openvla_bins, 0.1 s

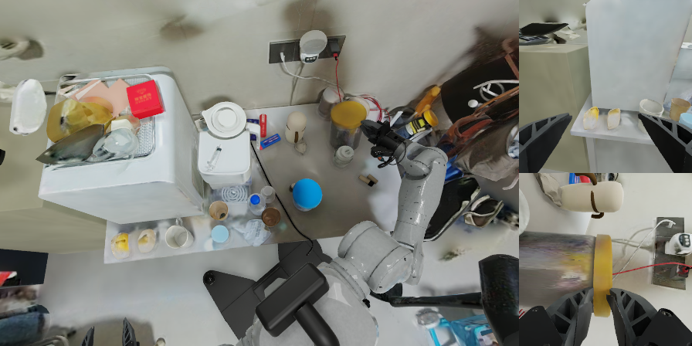R 382 -180 965, -58 -60 55, -22 -53 -82, 19. L -386 399 678, -25 -79 57, 97 -23 10, 79. Camera 1033, 0 -35 -94

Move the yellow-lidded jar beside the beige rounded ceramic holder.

128 131 131 133 124 130 0 128 128 128 128 128 128 255
